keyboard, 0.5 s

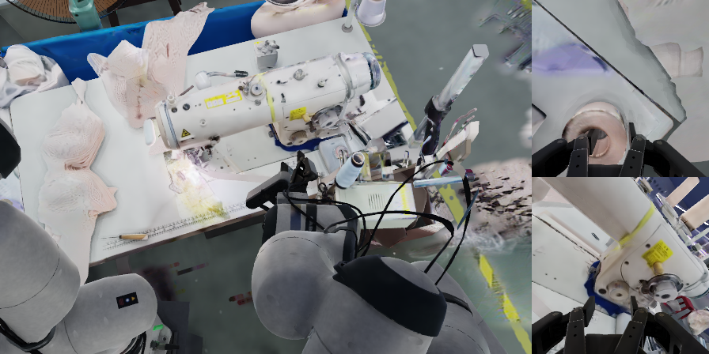R 85 1022 454, 6 36 93, 69 -69 22, 54. L -644 1117 250, 1 100 0, 85 -1 -53, 45. Camera 1139, 2 93 37, 100 -2 0

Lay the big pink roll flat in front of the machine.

L> a1 x45
